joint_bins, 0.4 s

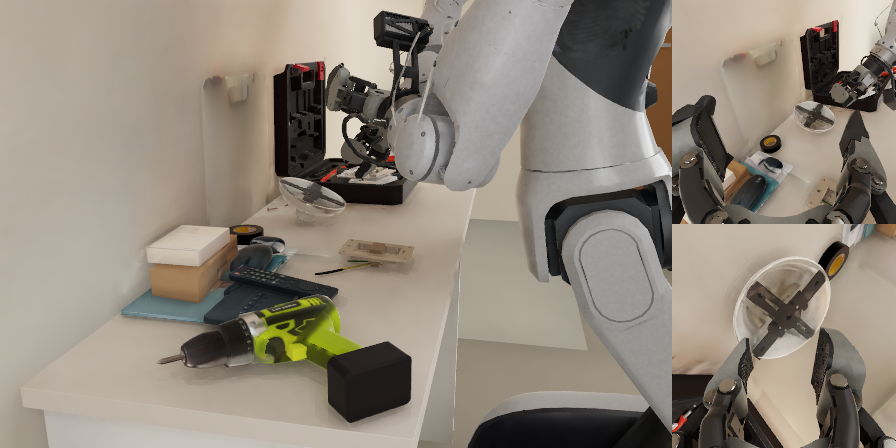R joints 21 -47 -59 -124 -103 -2 33, 375 -98 113, 55 48 -69, 25 69 68, 49. L joints 86 7 -33 -114 47 0 74, 280 261 301, 55 -81 21, -79 -59 -17, 92. Camera 80 1227 388, 24 -93 -28, -97 -24 -1

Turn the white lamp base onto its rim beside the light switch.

110 149 122 143 99 158 130 89 128 128 128 128 128 128 128 194
